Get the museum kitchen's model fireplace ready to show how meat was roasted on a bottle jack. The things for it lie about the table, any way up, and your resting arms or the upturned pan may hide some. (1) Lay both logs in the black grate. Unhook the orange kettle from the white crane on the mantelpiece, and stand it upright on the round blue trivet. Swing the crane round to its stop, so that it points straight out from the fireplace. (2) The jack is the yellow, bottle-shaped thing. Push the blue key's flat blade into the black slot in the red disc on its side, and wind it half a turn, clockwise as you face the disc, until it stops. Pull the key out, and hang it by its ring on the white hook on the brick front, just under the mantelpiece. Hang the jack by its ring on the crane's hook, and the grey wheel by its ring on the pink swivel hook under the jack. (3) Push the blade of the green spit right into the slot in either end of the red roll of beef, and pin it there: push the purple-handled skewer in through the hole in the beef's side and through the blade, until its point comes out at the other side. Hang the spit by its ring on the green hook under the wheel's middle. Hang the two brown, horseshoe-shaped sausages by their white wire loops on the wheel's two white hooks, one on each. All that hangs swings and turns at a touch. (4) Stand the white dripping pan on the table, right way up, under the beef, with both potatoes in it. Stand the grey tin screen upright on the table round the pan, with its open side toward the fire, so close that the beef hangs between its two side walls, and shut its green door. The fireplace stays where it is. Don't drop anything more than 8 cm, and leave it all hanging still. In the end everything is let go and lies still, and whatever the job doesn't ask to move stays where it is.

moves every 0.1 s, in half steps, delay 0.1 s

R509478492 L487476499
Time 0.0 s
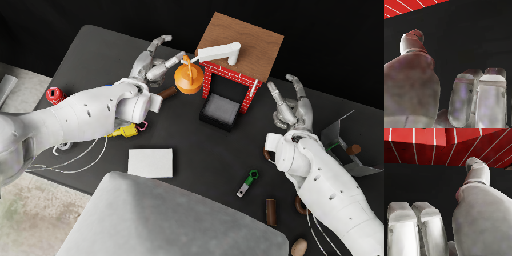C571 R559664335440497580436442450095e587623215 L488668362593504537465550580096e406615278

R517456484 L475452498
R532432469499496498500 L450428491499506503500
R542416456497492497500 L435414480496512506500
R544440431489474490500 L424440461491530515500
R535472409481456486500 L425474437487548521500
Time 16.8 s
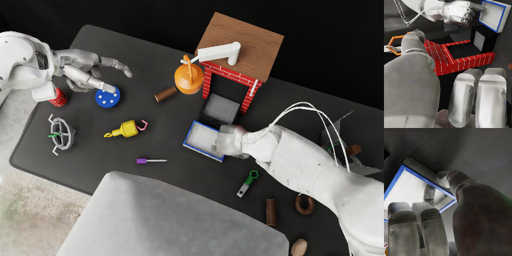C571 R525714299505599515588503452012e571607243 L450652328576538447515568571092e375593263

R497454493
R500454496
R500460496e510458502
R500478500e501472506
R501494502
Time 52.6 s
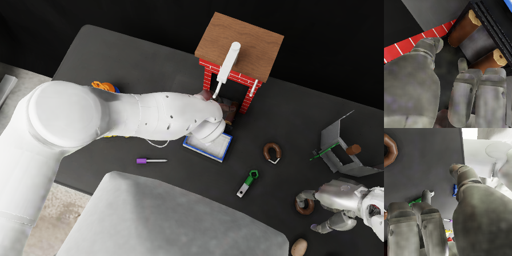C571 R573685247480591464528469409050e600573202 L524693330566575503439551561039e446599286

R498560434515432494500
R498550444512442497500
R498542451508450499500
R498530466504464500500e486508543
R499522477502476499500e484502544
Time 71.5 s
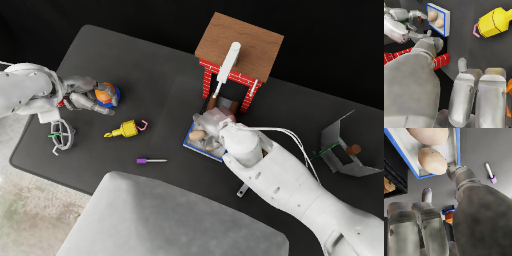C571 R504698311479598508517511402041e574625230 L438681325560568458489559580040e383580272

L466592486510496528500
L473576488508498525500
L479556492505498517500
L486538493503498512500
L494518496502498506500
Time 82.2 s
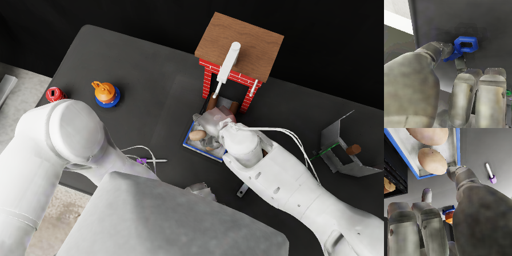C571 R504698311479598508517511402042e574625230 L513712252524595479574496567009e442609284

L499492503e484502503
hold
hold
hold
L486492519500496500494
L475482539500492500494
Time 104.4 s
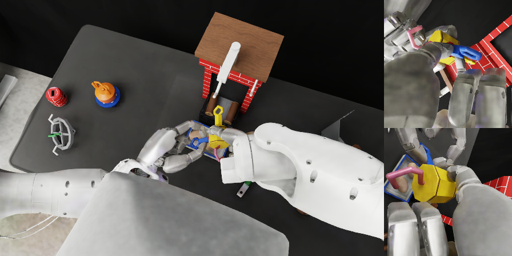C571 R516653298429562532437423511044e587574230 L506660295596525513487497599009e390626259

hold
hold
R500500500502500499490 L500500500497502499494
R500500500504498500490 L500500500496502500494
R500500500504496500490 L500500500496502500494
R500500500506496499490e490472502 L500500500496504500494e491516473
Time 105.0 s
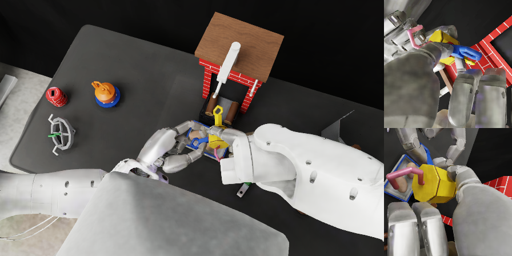C571 R515653298429562533437423510044e587573230 L506660295596525513487498599009e389627258

R500500500504496500490e488472503 Le493516473
L498504496
hold
hold
hold
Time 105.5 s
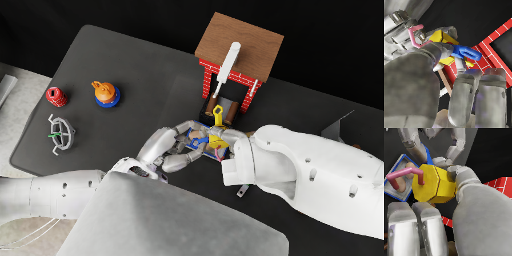C571 R516653298428561533437422507044e585570230 L505661295596525511489499599009e388628255

hold
hold
hold
L500500500499500498494
L500502500500500496494
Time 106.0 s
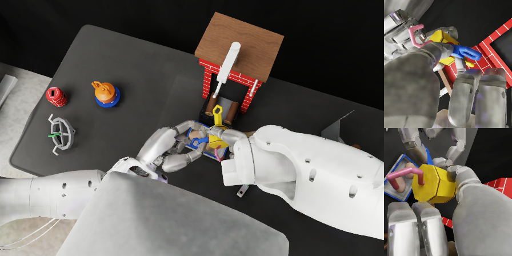C571 R516653298428561533437422507044e585570230 L505661295596525511489500599009e388629255

L498504501
L494504501e496520469
L494504501501500497494e494522461
L495506498
L496504500
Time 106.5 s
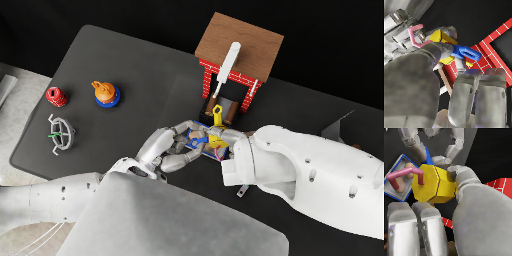C571 R515653298428561533437422506044e585570230 L505661295597523511489499599009e388632250

L494504501
L494506501e497514473
L494506501e497518468
L496506500
L496504500
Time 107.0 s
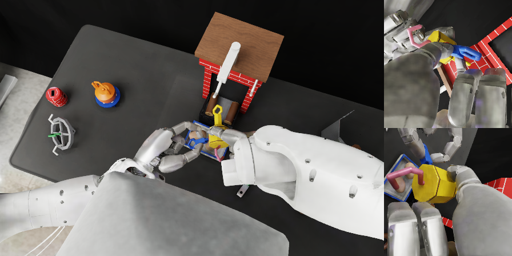C571 R516653298428561533437422506044e585570230 L503662295597523510489499599009e387634246

L494504501
L494504501e499510477
L494504501e499512472
L497506497
L495504498
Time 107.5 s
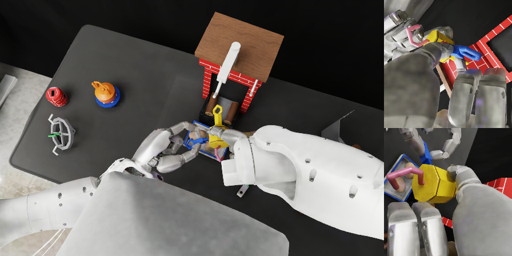C571 R516653298428561533437422506044e585570230 L502663295597523511489499599009e387635243

L493504499
L494506501
L494504501e499510478
L496502500e502510480
L499504498
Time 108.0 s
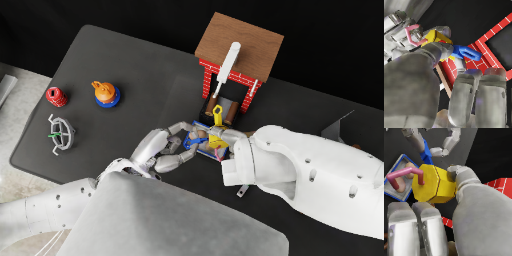C571 R516653298428561533437422506044e585570230 L501664295597523511489499599009e386636240

L500500500
hold
L497502499
L496504500
L494504501
L494504501
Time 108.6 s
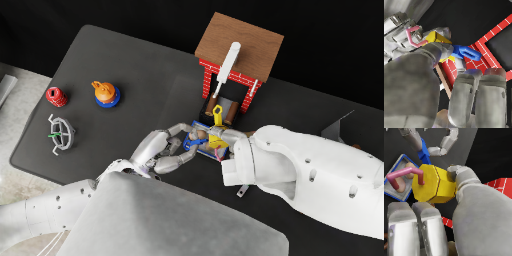C571 R516653298428561533437422506044e585570230 L501665295597523510490499599009e386636239

Le501506487
Le503506488
hold
hold
hold
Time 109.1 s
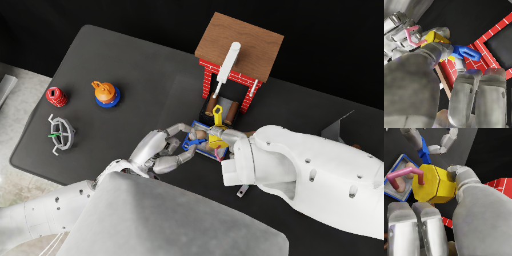C571 R516653298428561533437422506044e585570230 L500665295597523511489499599009e386637238

L498502501
L496504500499500498494
L494504501
L496502500
hold
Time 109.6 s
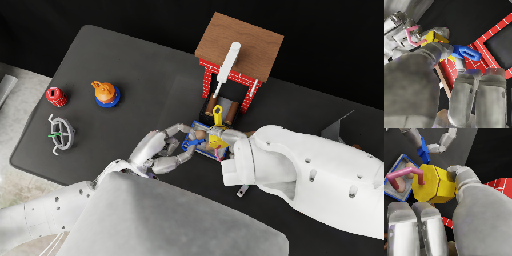C571 R516653298428561533437422506044e585570230 L499666295597522510489500599009e386637237

Le502504490
Le502504490
hold
hold
hold
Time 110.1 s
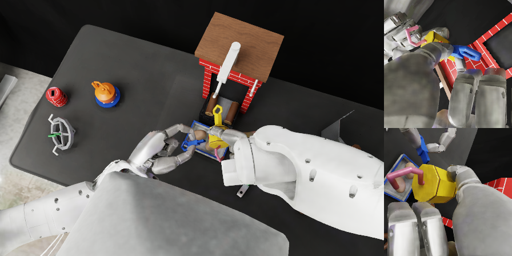C571 R516653298428561533437422506044e585570230 L499666295597522510489500599009e386637236

L496502502
L496504500
L494506501
L496504500
hold
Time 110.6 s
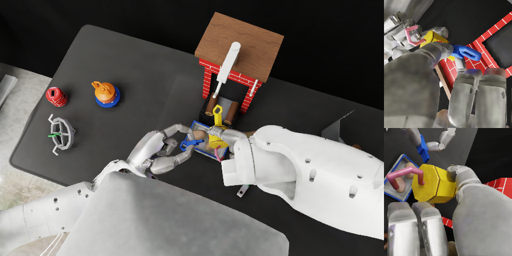C571 R516653298428561533437422506044e585570230 L498666295597522510489500599009e386637236

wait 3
L498502501501502502494
L496504500
L494504501
L494504501
hold
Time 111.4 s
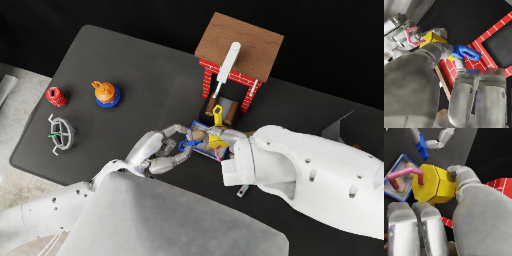C571 R516653298428561533437422506044e585570230 L497667295597522510490499600009e385636236

hold
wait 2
L498502501
L496504500
L496504500498498501494
L496502500
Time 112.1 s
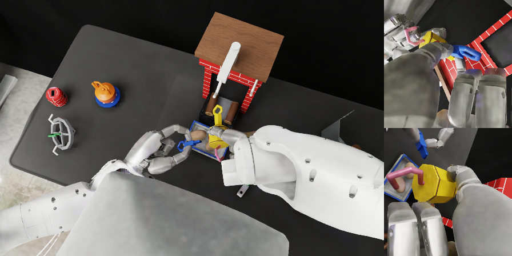C571 R516653298428561533437422506044e585570230 L496668295597523510490500599009e385636236

hold
hold
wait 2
L498502501
L496504500
L494506501
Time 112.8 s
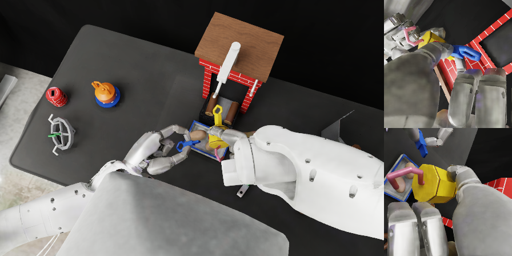C571 R516653298428561533437422506044e585570230 L496668295597523510489500599009e385636235

L496504500
hold
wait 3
L498502501
L494504501502502499494
L494506501
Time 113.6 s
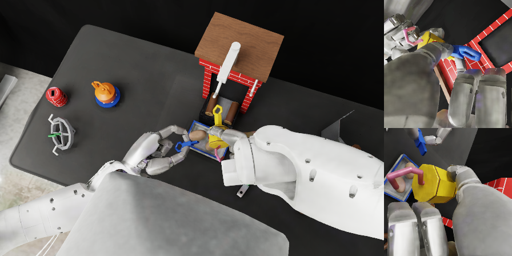C571 R516653298428561533437422506044e585570230 L495669295597523510490500599009e384636235

L496504500
hold
hold
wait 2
R518500490510492493490 L489512496500502500494
R534500479519482488490 L478524494502506499494
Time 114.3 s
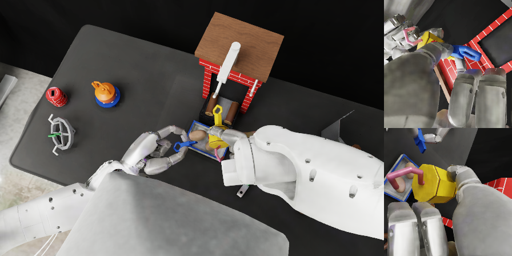C571 R516653297428561533436423504044e586569229 L493670295597522509490499600009e384636236

R562498482530470478490e511454460 L527498482509520496494
R581498487540460472490e510446452 L585464470515532496494
R593494499543458468490 L611446459520542496494
R599496508541458469490 L612444452523546499494
R600496520542456471490 L609444440529548501494
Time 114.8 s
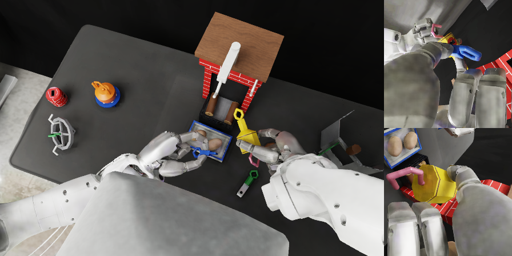C571 R532653294432567531427442465044e589561219 L506666288597520489513489599009e390638240

R604498529544458470490 L606446433531550502494
R606500539543458468490 L598454423535554507494e565492575
R609500547541458469490 L590460416540556511494e570482581
R595500548535464474490 L573472423546554515494
R577502543526472480490 L559486425546552517494
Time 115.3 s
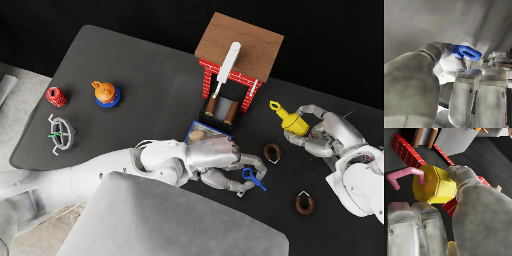C571 R562651303441573533443491419044e593562214 L536653267577538450563463568009e408638259

R552502534519482488490 L542502436549548523494
R533502527512488493490e509530505 L529512446550546524494
R514502513505494496490e509520496 L517522469551542528494
L507530482554538529494e560432559
L495532504556532530494e552422556
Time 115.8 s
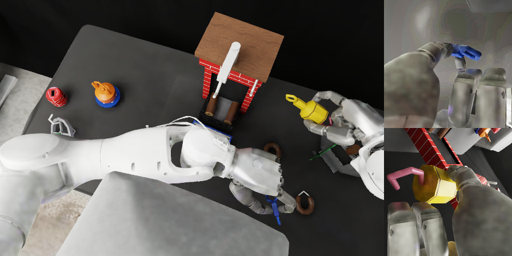C571 R572652309443574535454506412044e594568216 L544656254540577450592463515009e425627274

L489532524559530531494
L483530546559526531494
L480526561560522533494
Re507508491 L476514580562516532494e548386531
Re508510488 L473502594564512531494e548374525
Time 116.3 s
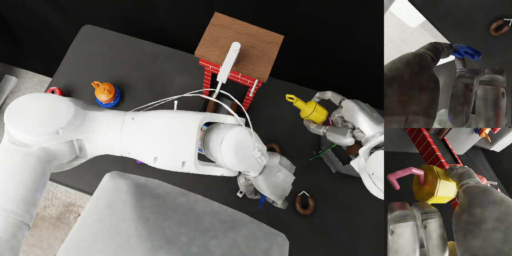C571 R572652309443574535454506412044e594568215 L541663262506599490598492480009e437609284

L472482617567508530494
L469472620567506530494
L471454619562502528494e541388489
L473442618559500527494e545382478
L481434604554498518494
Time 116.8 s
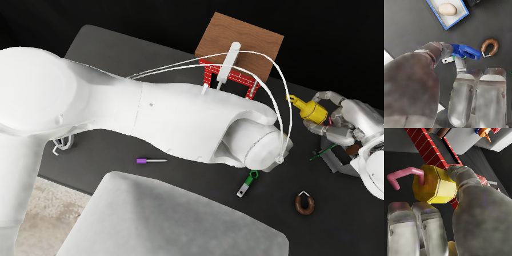C571 R572652309443574535454506412044e595570214 L532657293477582552592537483009e449578286

L483440581543498514494
L487458556526498510494e522442475
L494468537518498505494e523446473
Re505508491 L501480517509500501494
Re505508491 L502494504
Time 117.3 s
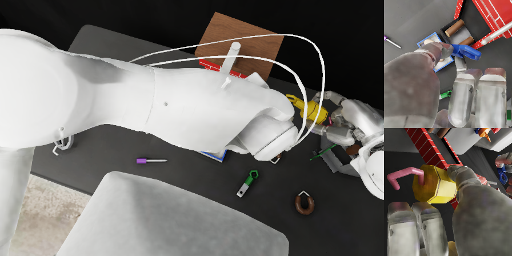C571 R572652309443574535454506412044e595570214 L528645309468561572587549498009e455561280

hold
hold
hold
hold
hold
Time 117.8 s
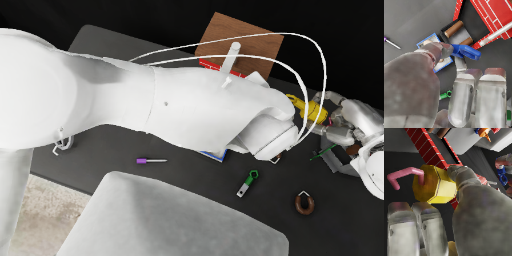C571 R572652309443574535454506412044e596571213 L528645310468561573587549498009e455561280

hold
L504500509
L506498519
L506500519e519488488
L506502515e520484485
